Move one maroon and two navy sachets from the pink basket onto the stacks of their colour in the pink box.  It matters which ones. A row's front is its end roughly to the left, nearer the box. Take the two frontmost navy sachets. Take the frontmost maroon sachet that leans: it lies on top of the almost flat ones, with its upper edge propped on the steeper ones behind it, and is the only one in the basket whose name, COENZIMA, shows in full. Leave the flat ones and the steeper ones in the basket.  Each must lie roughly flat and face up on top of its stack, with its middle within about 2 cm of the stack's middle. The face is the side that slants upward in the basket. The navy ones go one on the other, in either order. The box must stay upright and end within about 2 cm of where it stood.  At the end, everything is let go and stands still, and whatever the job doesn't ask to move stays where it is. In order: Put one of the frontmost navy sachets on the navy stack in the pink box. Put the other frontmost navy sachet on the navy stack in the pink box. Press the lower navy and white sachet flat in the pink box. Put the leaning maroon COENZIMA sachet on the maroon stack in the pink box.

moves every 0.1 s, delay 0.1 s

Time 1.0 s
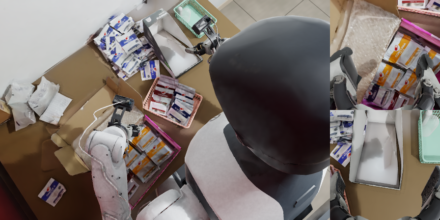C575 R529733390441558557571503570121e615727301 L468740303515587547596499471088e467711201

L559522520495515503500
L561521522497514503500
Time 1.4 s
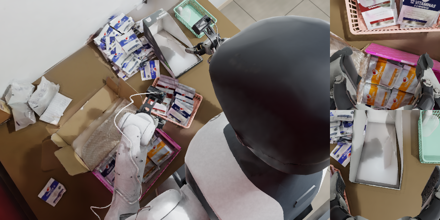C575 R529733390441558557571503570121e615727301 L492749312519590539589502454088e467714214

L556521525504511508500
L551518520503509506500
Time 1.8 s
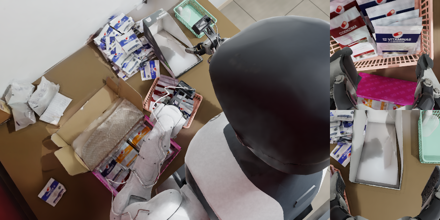C575 R529733390441558557571503570121e615727301 L512757321515590541581513443088e472718226

L518507506501503502500e496498514
L505503504
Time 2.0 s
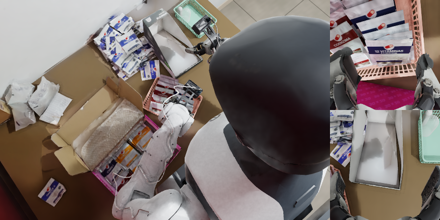C575 R529733390441558557571503570121e615727301 L518759323514590542579516440088e472718229

L502501502
hold
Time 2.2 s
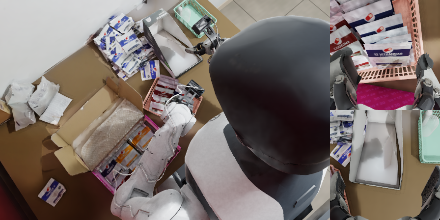C575 R529733390441558557571503570121e615727301 L518759324514590542578516440088e472718230

hold
hold
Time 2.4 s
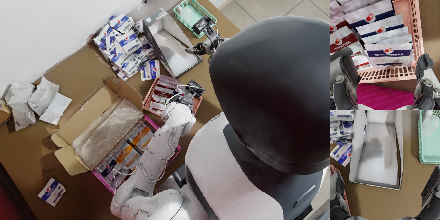C575 R529733390441558557571503570121e615727301 L518759324514590542578516440088e472718230

hold
L500506500500499499500
L499512500
L499521500500498500500
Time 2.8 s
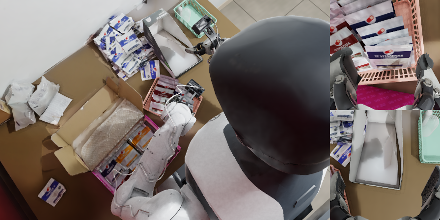C575 R529733390441558557571503570121e615727301 L519760324514589543579516440088e472718230

L499526501
L500522501e498499500
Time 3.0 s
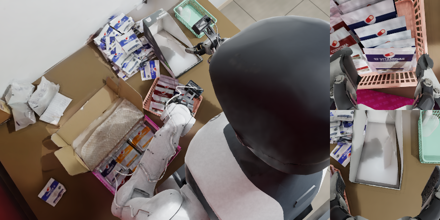C575 R529733390441558557571503570121e615727301 L518764325514589544579517442088e472718229

L500515502e497498503
L499507502500500500483
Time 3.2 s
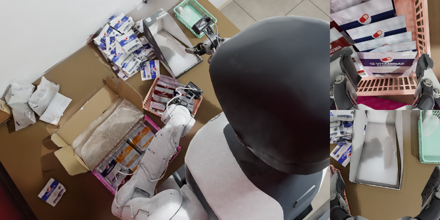C575 R529733390441558557571503570121e615727301 L519769326514589543580516442088e472718230

L499505500500500500483
L500502500500500500490
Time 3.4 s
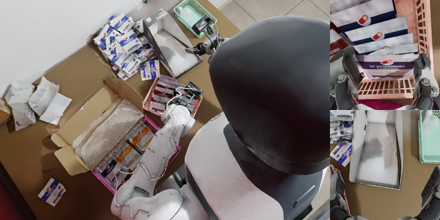C575 R529733390441558557571503570121e615727301 L519769326514589544580516442080e472718230

L499502499500500500492
L499502499500500500492
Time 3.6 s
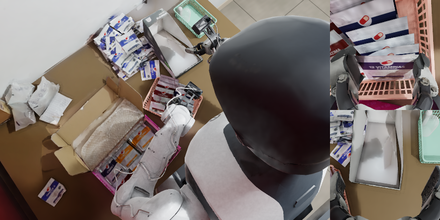C575 R529733390441558557571503570121e615727301 L519770326514589544580516442080e472718230

L499501499499500500492
L499501499
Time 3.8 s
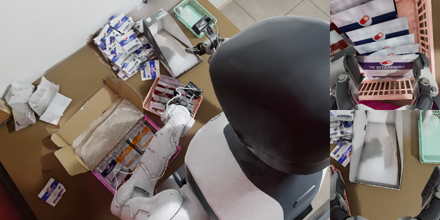C575 R529733390441558557571503570121e615727301 L519770326514589544580516442080e472718230

hold
hold
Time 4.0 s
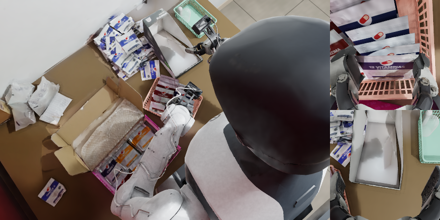C575 R529733390441558557571503570121e615727301 L519770326514589543580516442080e472718230

hold
L502494502
L504488504
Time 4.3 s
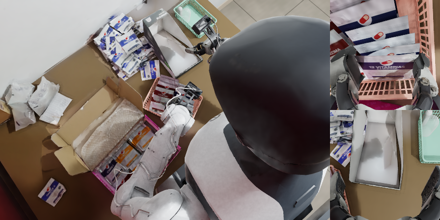C575 R529733390441558557571503570121e615727301 L518770326514589543580516442080e472718230

L506473506
L507462507
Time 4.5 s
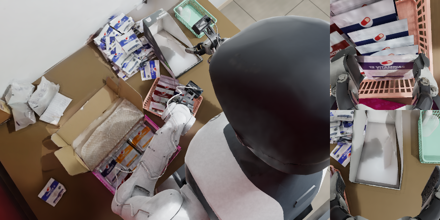C575 R529733390441558557571503570121e615727301 L519767326513590542580515441080e473718232

L499456501500500501490
L491455493498499503490e479487517
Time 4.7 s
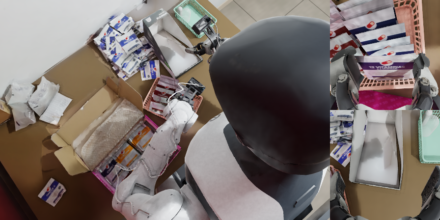C575 R529733390441558557571503570121e615727301 L520760326513590541579515441080e472718234

L476460481496499504490e438458522
L463466471495500506490
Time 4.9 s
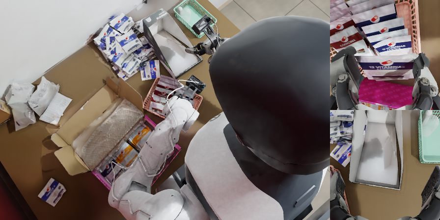C575 R529733390441558557571503570121e615727301 L518752323513592538580513442080e466713237

L447477465495500509490
L448485460494501508490
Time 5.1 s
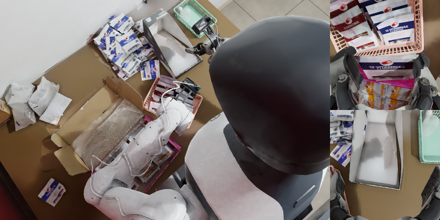C575 R529733390441558557571503570121e615727301 L507745314507594533579514441079e449700238

L447496456493500507490e463458463
L448501456494499507490e472461456
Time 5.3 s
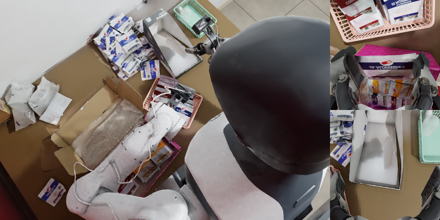C575 R529733390441558557571503570121e615727301 L497744305503596528579515440079e442692231

L449506455495499506490
L451509454495500504490
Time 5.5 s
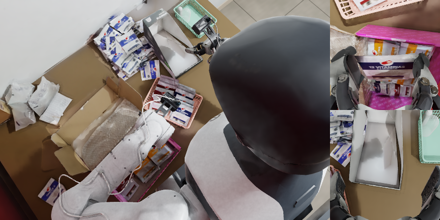C575 R529733390441558557571503570121e615727301 L489745299500597525578516440079e438686224

L451512453494499504490
L451512453494499504490
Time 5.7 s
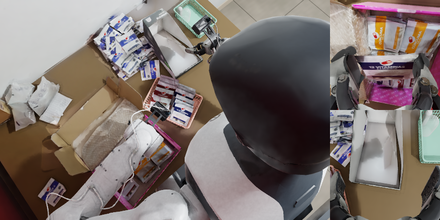C575 R529733390441558557571503570121e615727301 L476748288496598521578516439079e436677210

L452512453495499504490
L452512453495498504490
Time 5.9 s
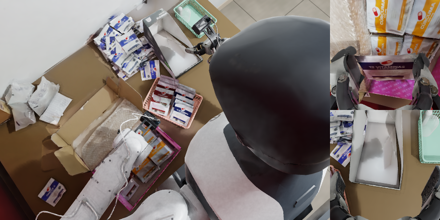C575 R529733390441558557571503570121e615727301 L469749281494598518578516439079e436671203

L460511460495499503490
L465509466495499503490
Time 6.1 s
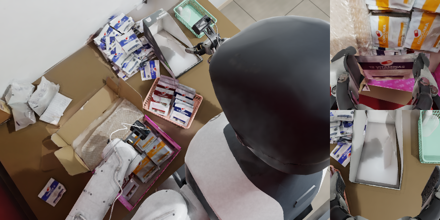C575 R529733390441558557571503570121e615727301 L460752272492598515578516439079e437664195

L477506477497499502490
L485504485
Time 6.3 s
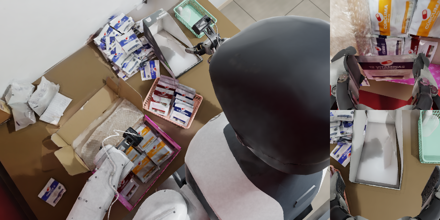C575 R529733390441558557571503570121e615727301 L454753267490599513578516439079e439659190

L495502493
L498501497
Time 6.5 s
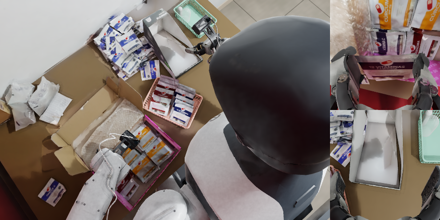C575 R529733390441558557571503570121e615727301 L451754264490599512578516439079e439658189

hold
hold
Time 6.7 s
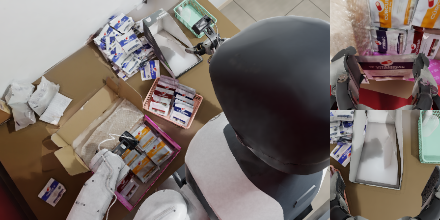C575 R529733390441558557571503570121e615727301 L451754264489599512578516439079e439657189

L500506499
L499512499499501500490
L498525499
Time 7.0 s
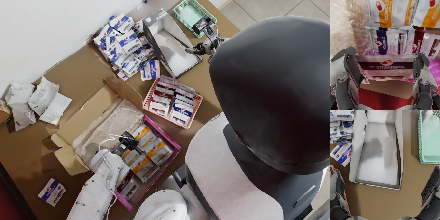C575 R529733390441558557571503570121e615727301 L451756264489599511577516439079e439659189

L497535500499502500490
L498535497
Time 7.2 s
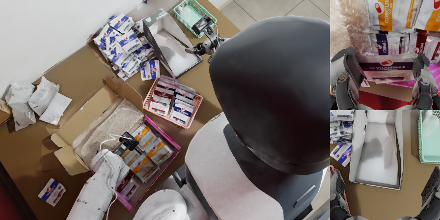C575 R529733390441558557571503570121e615727301 L450761264489599512577516438077e439661191

L499529497
L499520499
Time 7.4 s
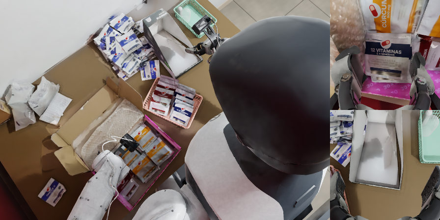C575 R529733390441558557571503570121e615727301 L449767264489599511576515437069e438664192

L500514499
L500500500
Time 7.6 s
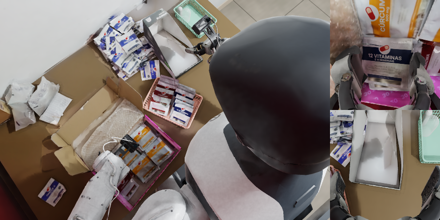C575 R529733390441558557571503570121e615727301 L449771264489599511576515437069e438666193

L500500500
hold
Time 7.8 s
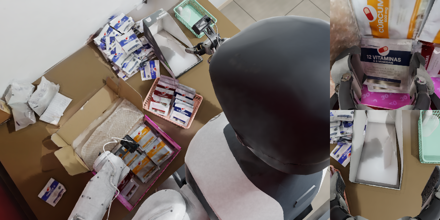C575 R529733390441558557571503570121e615727301 L449771263489599510576515437069e438666193

hold
hold
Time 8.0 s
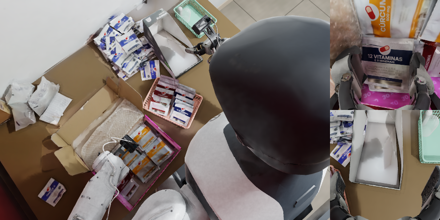C575 R529733390441558557571503570121e615727301 L448771263489599510576515437069e438666193

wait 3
L499493499
L498487498
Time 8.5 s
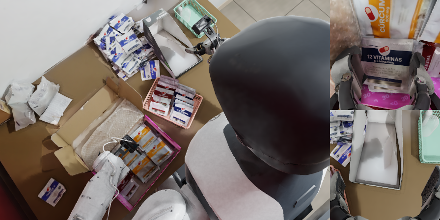C575 R529733390441558557571503570121e615727301 L449771263490599511576515437069e438666193

L489485492498500499460
L482486486496500497460
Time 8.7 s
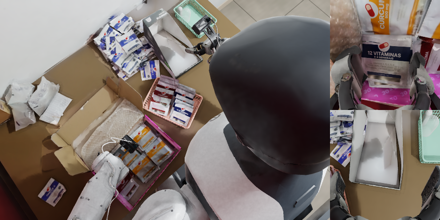C575 R529733390441558557571503570121e615727301 L449769262490599510576514437063e438664192

L480491487496499497468
L482495490497499498487
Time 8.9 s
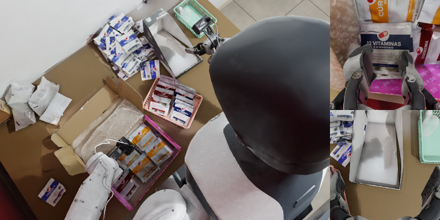C575 R529733390441558557571503570121e615727301 L445767259493600507577509436033e439661190

L490498495499499499495
L495498499
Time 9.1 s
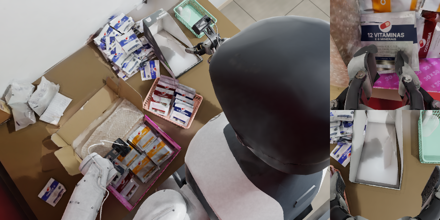C575 R529733390441558557571503570121e615727301 L442766257495600505577507437024e439660190

L499498501
L499499501
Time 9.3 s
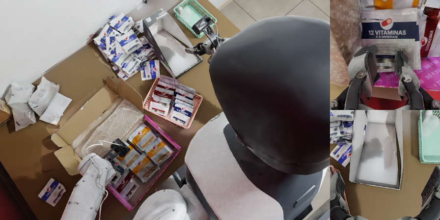C575 R529733390441558557571503570121e615727301 L442766258495600505577507437024e439659190

L498499500
L498499500
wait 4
L498501500
L497503499
L496504498
L498504498
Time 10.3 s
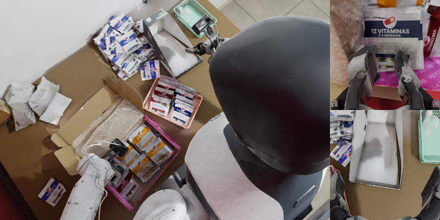C575 R529733390441558557571503570121e615727301 L441766258494600505578508437024e439659189

L500505498
L500506499
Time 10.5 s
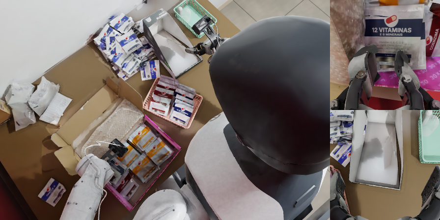C575 R529733390441558557571503570121e615727301 L440767257494600505578508437024e439659189

L501506500
L502507500
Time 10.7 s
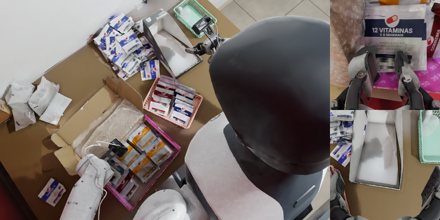C575 R529733390441558557571503570121e615727301 L440767258494600505578508437024e439660190

L502508499
L502507499
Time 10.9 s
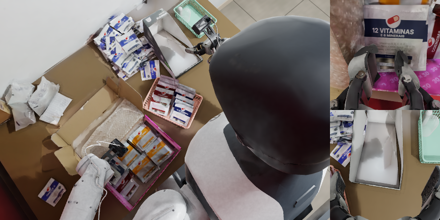C575 R529733390441558557571503570121e615727301 L440769258494600505577508437024e439660190

L502506499
L502507499
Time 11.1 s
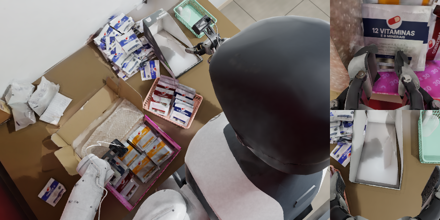C575 R529733390441558557571503570121e615727301 L440769258494600505577508437024e439661190

L502506499
L502506499
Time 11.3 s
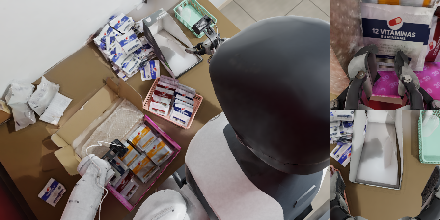C575 R529733390441558557571503570121e615727301 L440770258494600505577508437024e439662191

L501506500
L502506499
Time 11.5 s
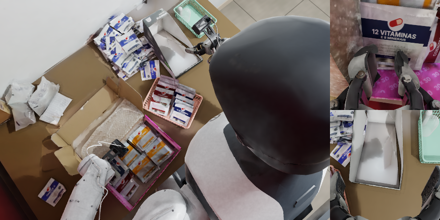C575 R529733390441558557571503570121e615727301 L440771258494600505577508437024e439662191

L502506499
L502504499
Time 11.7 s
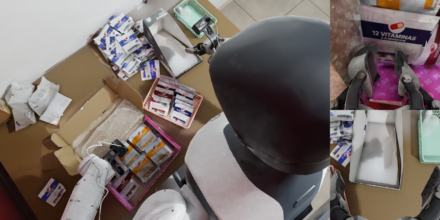C575 R529733390441558557571503570121e615727301 L440772258494600505577508437024e439663191

L501502500
L501502500
